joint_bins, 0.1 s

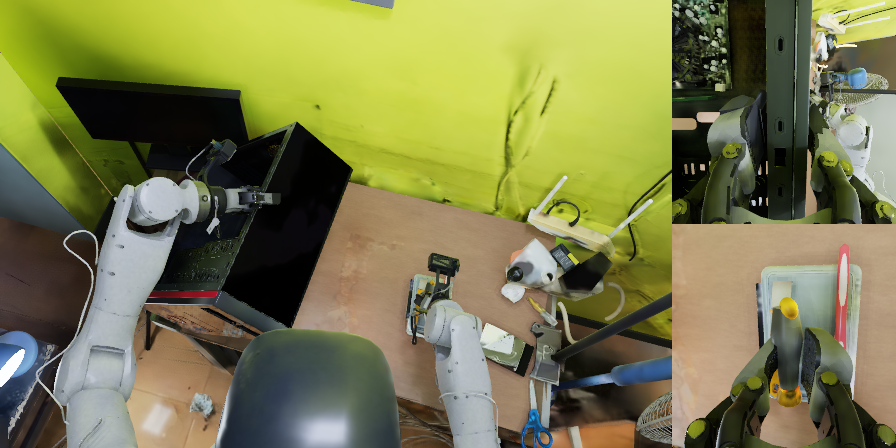R joints -74 -73 77 -92 -66 20 61, 487 -236 97, 54 6 -84, -10 -98 -14, 19. L joints 38 -60 -69 -80 2 17 -71, 567 142 390, 39 -74 -54, -14 -63 76, 28. Camera 70 -29 1368, 42 3 -91, 9 -100 1

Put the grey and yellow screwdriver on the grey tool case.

128 128 128 130 129 127 125 0 128 128 128 128 128 128 128 0
